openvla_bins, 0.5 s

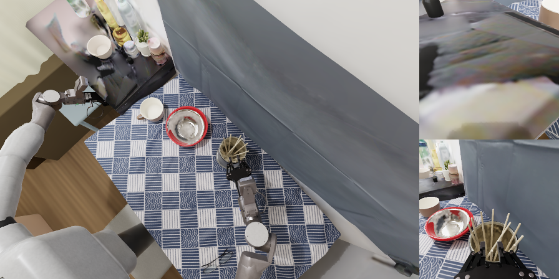R 90 73 761, -20 -83 52, 98 -22 3, 20. L -472 -218 1057, 84 -15 53, 30 93 -22, 47. Camera 997, 0 -23 -97

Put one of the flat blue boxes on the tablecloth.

134 152 120 128 128 128 75 105 146 106 128 128 128 150
